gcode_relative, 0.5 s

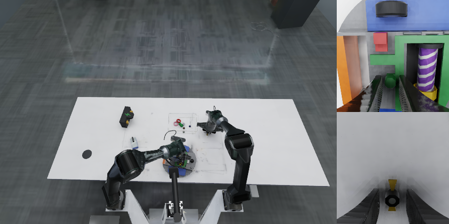R 392 -225 19, 6 -2 -100, -26 -97 0, 30. L 205 -7 63, 10 5 -99, -19 -98 -7, 19. Camera -110 8 1059, 53 2 -85, 1 -100 -2

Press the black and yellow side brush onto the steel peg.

T1 G91 G1 X0.3 Y-0.4 Z-0.1 A0.1 B0.4 C0.3 S0.0
T2 G91 G1 X-1.4 Y-10.4 Z-0.8 A0.0 B0.0 C0.0 S18.1
